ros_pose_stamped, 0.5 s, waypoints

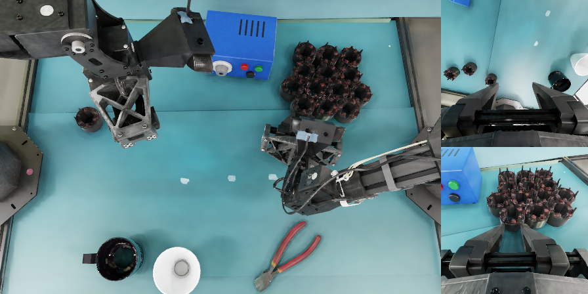R 123 -169 23, 89 -19 -41, -21 -98 0, 29. L 59 128 220, 1 -1 -100, -94 -34 0, 63. Camera -129 3 677, 28 0 -96, 0 -100 0
right_pose: {position: {x: 0.1232, y: -0.1693, z: 0.0227}, orientation: {x: 0.836, y: -0.089, z: 0.539, w: 0.058}}
right_gripper: {position: 0.0293}
left_pose: {position: {x: 0.0593, y: 0.1285, z: 0.2201}, orientation: {x: 0.819, y: -0.573, z: 0.005, w: 0.002}}
left_gripper: {position: 0.0633}

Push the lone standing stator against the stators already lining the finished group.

right_pose: {position: {x: 0.0711, y: -0.1630, z: 0.0620}, orientation: {x: 0.831, y: -0.095, z: 0.544, w: 0.066}}
right_gripper: {position: 0.0642}
left_pose: {position: {x: 0.0593, y: 0.1285, z: 0.2200}, orientation: {x: 0.819, y: -0.573, z: 0.004, w: 0.001}}
left_gripper: {position: 0.0642}
